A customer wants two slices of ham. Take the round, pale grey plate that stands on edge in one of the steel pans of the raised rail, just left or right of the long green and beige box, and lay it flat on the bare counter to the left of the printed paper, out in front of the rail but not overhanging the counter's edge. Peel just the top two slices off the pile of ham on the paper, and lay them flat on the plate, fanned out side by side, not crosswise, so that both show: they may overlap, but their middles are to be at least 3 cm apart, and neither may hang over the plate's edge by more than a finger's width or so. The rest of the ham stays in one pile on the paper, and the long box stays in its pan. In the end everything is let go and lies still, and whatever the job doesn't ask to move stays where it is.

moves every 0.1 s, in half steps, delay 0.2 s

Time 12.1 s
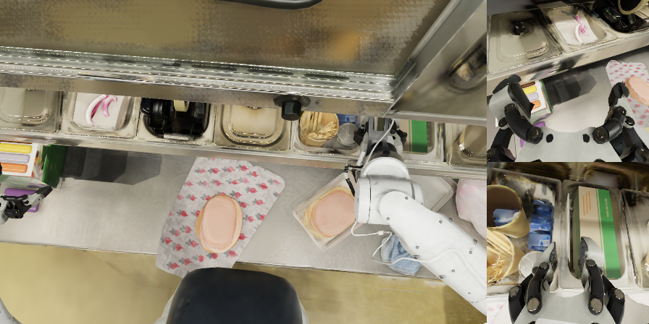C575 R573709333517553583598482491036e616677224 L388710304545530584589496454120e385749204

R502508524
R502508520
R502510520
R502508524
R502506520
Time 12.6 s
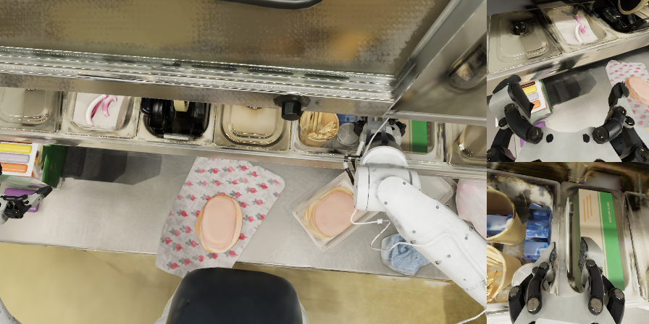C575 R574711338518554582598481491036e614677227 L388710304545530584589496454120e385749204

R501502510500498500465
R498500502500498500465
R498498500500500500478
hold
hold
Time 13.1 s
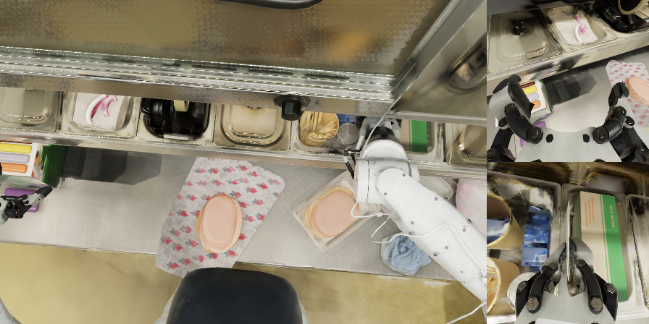C575 R574713341518554582598481491003e614677229 L388710304545530584589496454120e385749204

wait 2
R495482492516496499498
R493470485530494498498
R490468477536492497498
R490470475536492497498
R488468473536492499498
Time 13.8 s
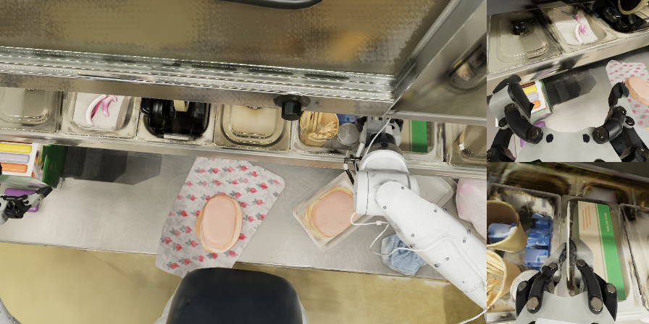C575 R573708339516542589598481491003e616680226 L388710304545530584589496454120e385749204

R488466471534492499498
R487458459526494498498
R484448449520496498498
R481440443510498499498
R483442441
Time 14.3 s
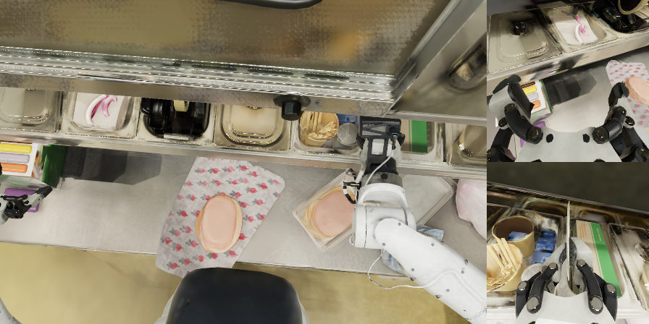C575 R570698332511515598598482491003e621688217 L388710304545530584589496454120e385749204

R481432441
R481432441
R499438434496494502498
R514442427488488505498
R528436424487486507498
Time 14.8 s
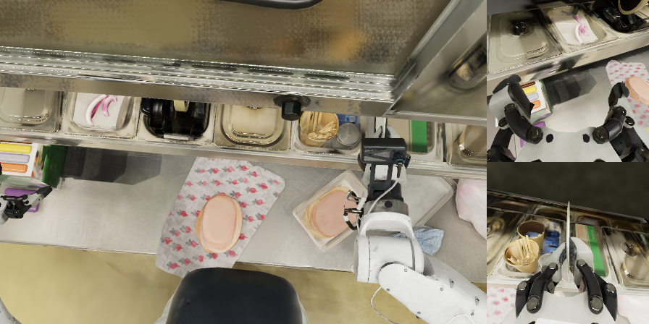C575 R566685317509515598598481494003e623689209 L388710304545530584589496454120e385749204

R530434423489484507498
R532434423489486507498
R532436423489486507498
R530434425489486507498
R530436425489486507498
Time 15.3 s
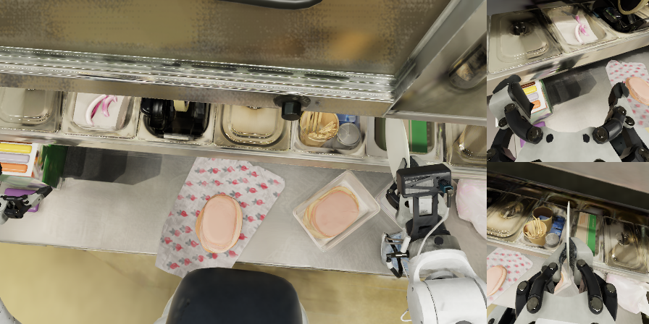C575 R571674298494532595598486511003e624697196 L388710304545530584589496454120e385749204

R519456456494492504498
R511476485
R500496498
R500500500
hold
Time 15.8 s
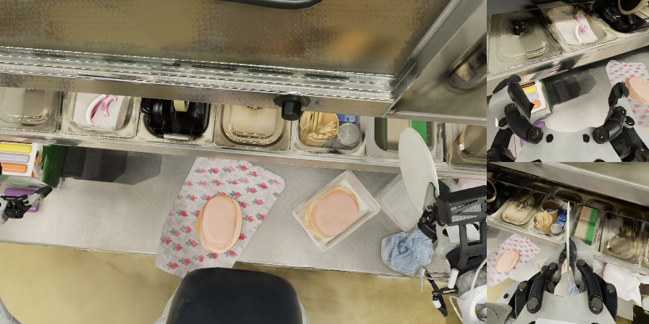C575 R576665287485538591598491520003e624699194 L388710304545530584589496454120e385749204

hold
R494500502500498500498e500498500
R477500508500492498498e500490504
R453500514500486496498e501476512
R427504520498478496498e499464518
R404508524494470496498e498452526
R384514525492466499498e495440535
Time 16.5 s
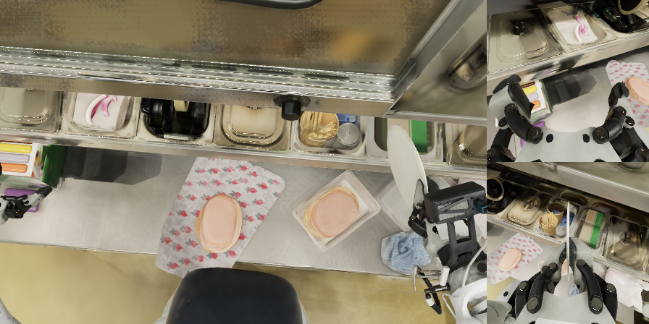C575 R569664288479538590596490527003e624695196 L388710304545530584589496454120e385749204

R365520523490462501498e489434541
R349530516486458503498e482428550
R338536509483458507498e474424558
R329544499477458512498e467422565
R325550490473458516498e455424572
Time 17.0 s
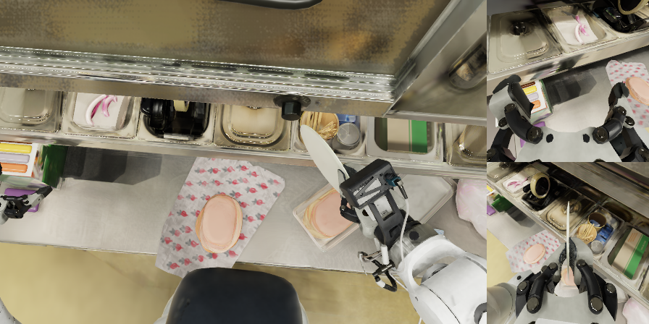C575 R535668293450543575581495558003e621680206 L388710304545530584589496454120e385749204

R326556486470464520498e446428578
R330560481464470525498e436432581
R336564479460476527498e427440586
R346568484458484527498e417448587
R357574489454494526498e408458585
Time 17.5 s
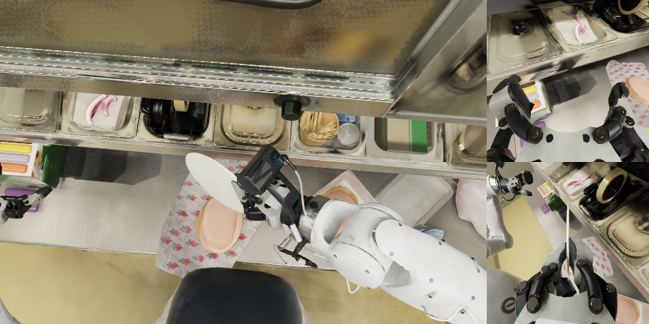C575 R494678289423544545559523578003e611663222 L388710304545530584589496454120e385749204

R369582496454504524498e402468582
R382590503456510522498e398480578
R398602510457518517498e393490571
R415610515459524511498e393500565
R429620516462528507498e394508556
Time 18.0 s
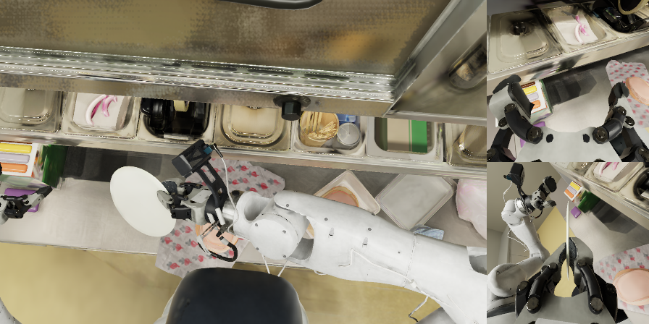C575 R456697288411535528545567559003e585653243 L388710304545530584589496454120e385749204

R443624517466532503498e395514548
R461626513472532498498e401518538
R475620508478532496498e408522529
R489614507481530491498e418524523
R496604502485528491498e427524516
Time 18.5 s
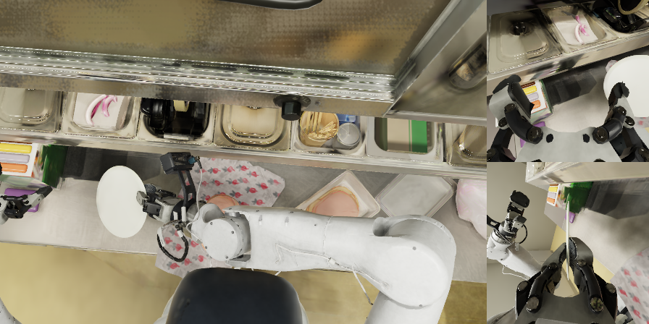C575 R442722292417539539551582526003e562655255 L388710304545530584589496454120e385749204

R502588502489524491498e437522511
R506572496491518491498e450518508
R506550498496514494498e464514505
R504530498498508496498e478510504
R502514498e492504501
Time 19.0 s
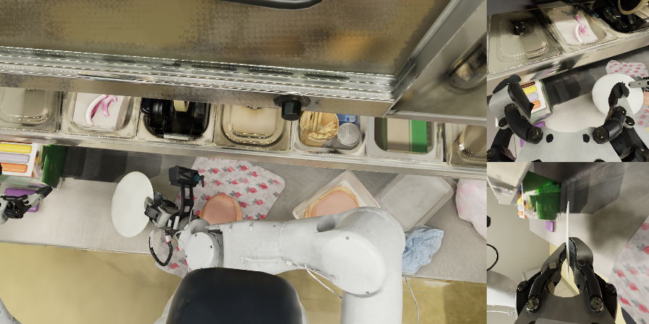C575 R442747293432551553560580501003e544660259 L388710304545530584589496454120e385749204

hold
hold
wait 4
R492508501500502504498
R484518501500502506498
R486518497
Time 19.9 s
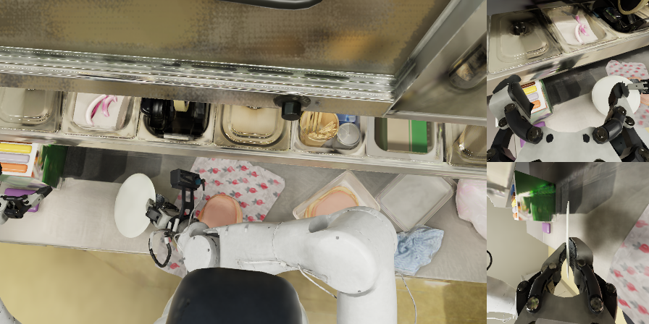C575 R442749293434552554561579499003e542661259 L388710304545530584589496454120e385749204

R486518497500502504498e497536518
R482518499500504506498e500544522
R484518495
R484516495498500504498
R480516498500502506498
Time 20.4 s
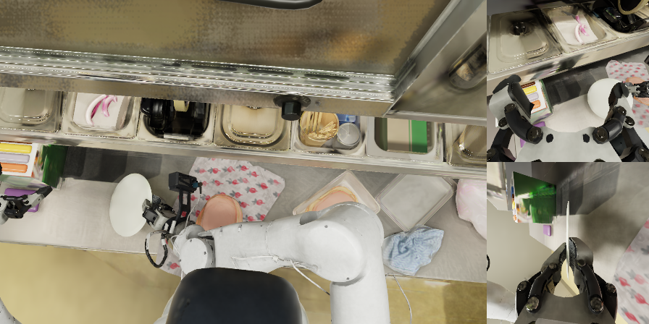C575 R439754293433549556558582498003e539669263 L388710304545530584589496454120e385749204

R486516499e501540516
R486518497500500504498e505546518
R482518497499502508498
R486516497498502506498
R486518497498502504498
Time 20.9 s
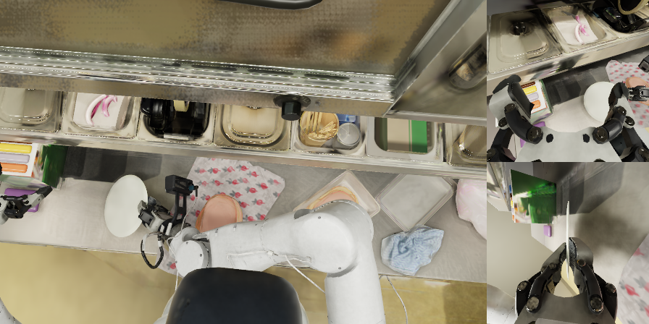C575 R435758293432546557555583498003e538676265 L388710304545530584589496454120e385749204

R482518499500502504498e495542510
R486516497e499540510
R486516497496502506498
R482516501499504508498
R486516499
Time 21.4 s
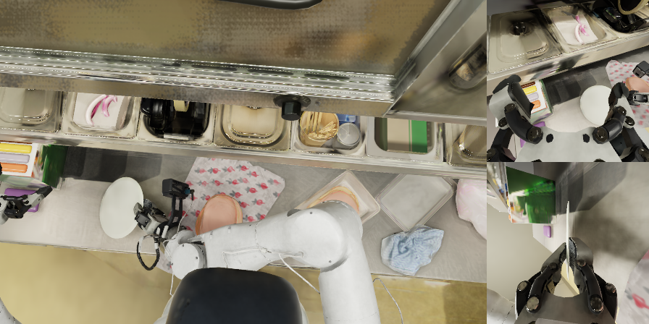C575 R431762292432544558552585497003e536684267 L388710304545530584589496454120e385749204

R498520496484504499514
R510524499468506497510
R512522499460506497518
R512518503460506499511
R512516503463506493518
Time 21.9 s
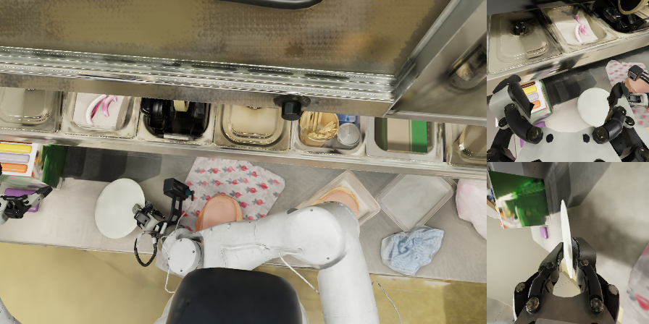C575 R430768292433550555551585485012e536689268 L388710304545530584589496454120e385749204

R514518503469506484512e500482498
R512512501474504478518e483470493
R514510501478500470512
R516500503489500483508
R518490505
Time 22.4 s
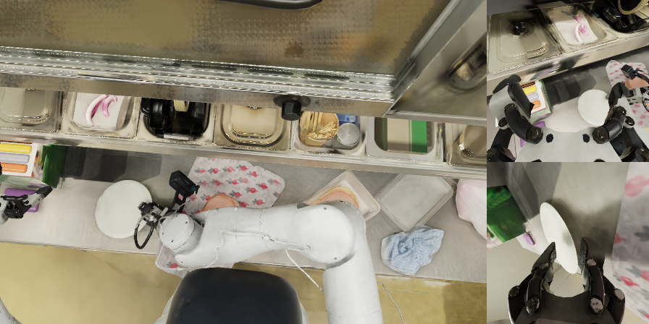C575 R436775291446576538561566456039e539687268 L388710304545530584589496454120e385749204

R526494500
R520496500
R532456499
R550414498
R532428503
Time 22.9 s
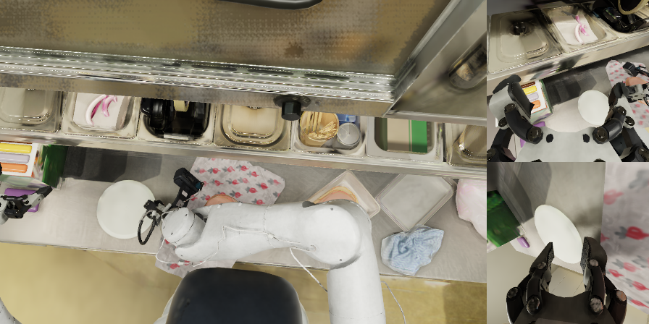C575 R440774291450579535564562454044e541684268 L388710304545530584589496454120e385749204

R508470501
R500498496
hold
hold
hold
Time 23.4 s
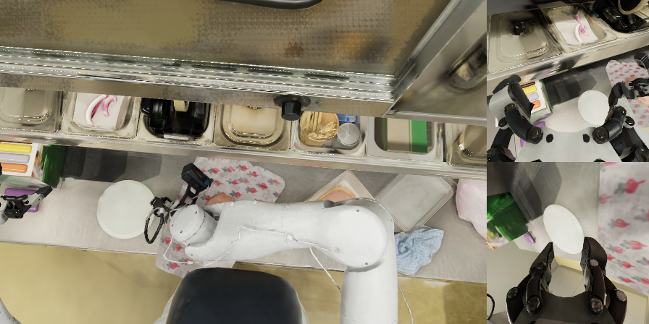C575 R446764291450579536564562454044e550676267 L388710304545530584589496454120e385749204

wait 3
R538474495
R575450490500504502500
R594436493502506502500
R594436491502506502500
R596434490
R596434492502504502500e596450440
R594434493502506502500e595456432
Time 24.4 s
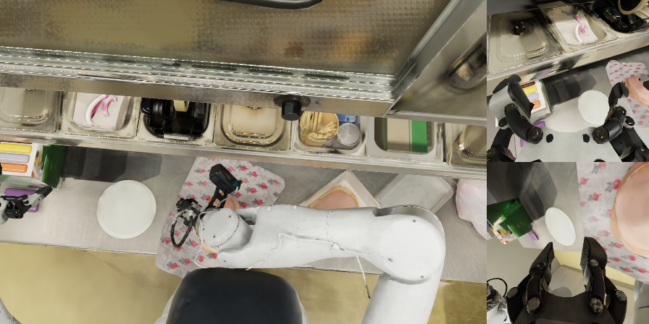C575 R463753289450578537562562452044e566668262 L388710304545530584589496454120e385749204

R598438492502506500500
R596438490502506502500
R596436492502508502500
R594436493502506502500
R594434493502506504500
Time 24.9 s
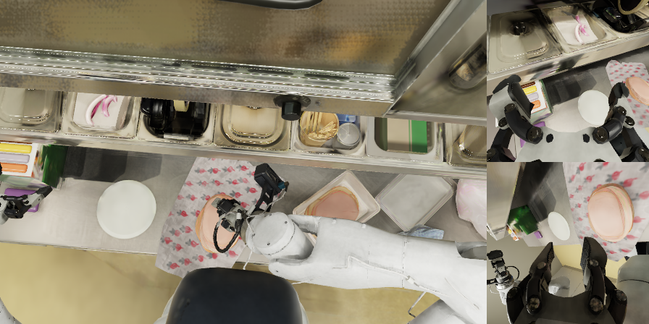C575 R487737286451578540560563450044e591660246 L388710304545530584589496454120e385749204

R594436493502508504500
R594436493502508504500
R594434493502506504500
R594434493502506504500
R592434495502508504500e538550417
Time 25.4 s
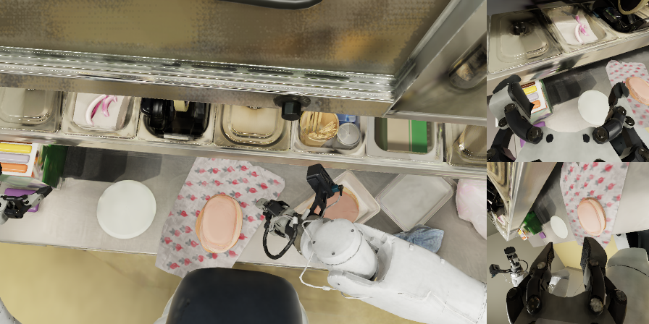C575 R513720283452577543557564448044e613667220 L388710304545530584589496454120e385749204

R592430497504508504500e516506396
R594430497504508504500
R604426494504508502500e464432352
R618420493504510502500e456440355
R632414494504512502500e454458369
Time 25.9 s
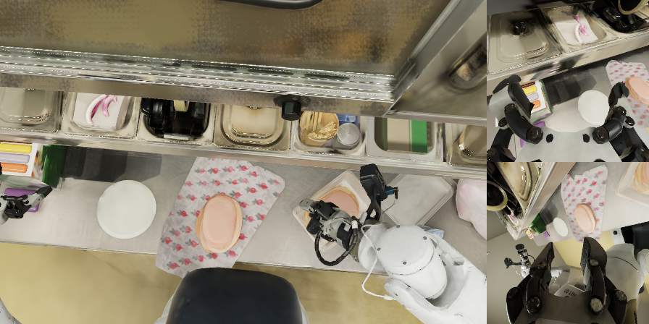C575 R533707280452576544554565447044e619671199 L388710304545530584589496454120e385749204

R590440499504512502500e472482422
R536476503504508502500
R504500500
hold
hold
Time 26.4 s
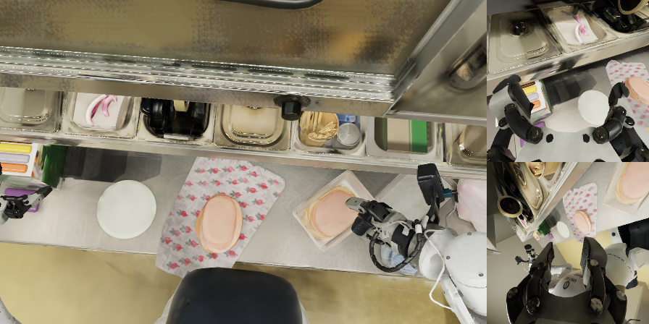C575 R550695279453574548551567446044e612664179 L388710304545530584589496454120e385749203

hold
L526516496505510510500
L551532490508520521500
L544530493505516518500e497492458
L545528490505516514500e490482451
L555542486503522518500
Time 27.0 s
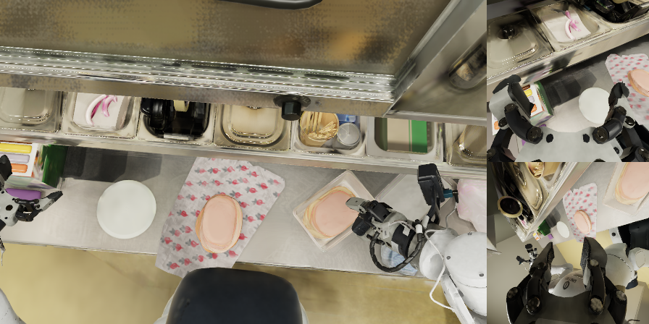C575 R550695279453574548551567446044e612664179 L394712304549530582585505448120e387750202

L551536488501520516500
L551534490503520514495e492486473
L559538487505526518495e490482471
L547536486501522514500
L547532486503522514500
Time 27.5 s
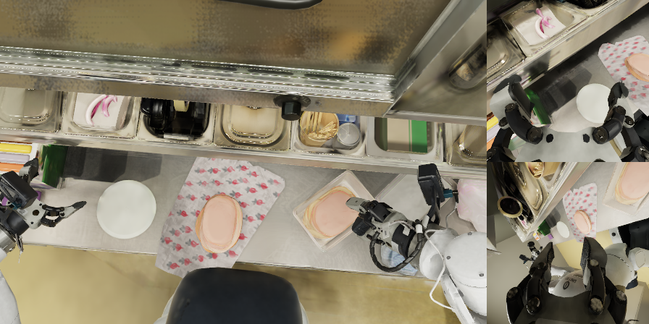C575 R550695279453574548551567445044e612664179 L406720301558534574573519434118e386747194

L555536486506528520500
L541524491503520512500e487486491
L539526489503520512500
L549536484506528520500
L562552475504538526495e413358467
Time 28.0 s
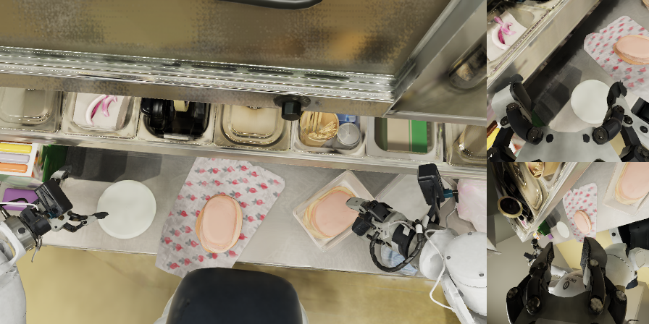C575 R550695279453574548551567445044e612664179 L418727299567538564556530423116e383743191

L566554473502540528495e432384499
L558548475502538526494
L553540482506534522500
L549534484508534521500
L547532486508534521500e472450548
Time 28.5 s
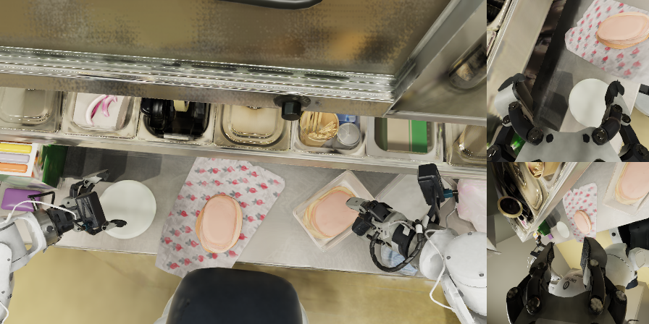C575 R550695279453574548551567445044e612664179 L431736295574549546525544414110e367719189

L547530488508534521500
L545532488506532522500
L543526491508532521495
L543524491508534521495e485428569
L543524491508534521495e490422575
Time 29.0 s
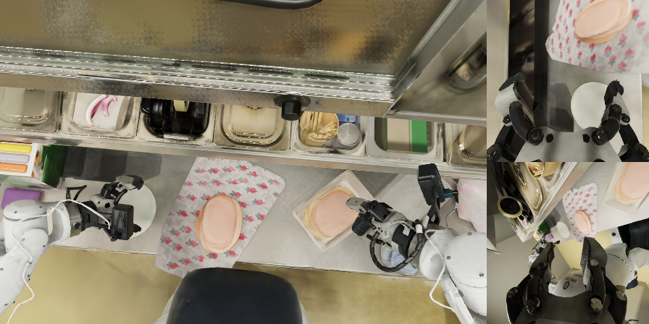C575 R550695279453574548551567445044e612664179 L443743292574561529490552415108e361707202

L541528491508534523500
L539526491508532521500
L539524491508532523500
L539524491508532523500
L541524491508534523500
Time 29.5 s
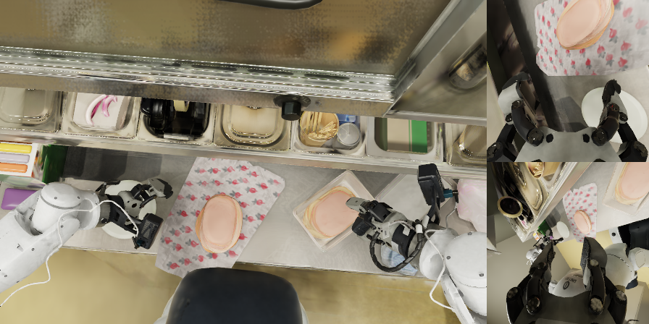C575 R550695279453574548551567445044e612664179 L454749290567573514457554428103e361690221

L539524491508532523495
L539522491508532525495
L537520491508532525495
L535520491508532525500
L535520491508532525500e575436566
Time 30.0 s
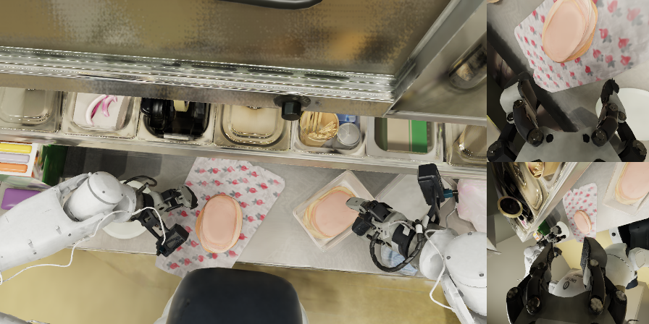C575 R550695279453574548551567445044e612664179 L465754288553585502428546448099e371674241

L535520491508532525500e585434562
L531518492508530525500
L529520492508530525500
L531520490510532525494
L531518490508532525494e607450534
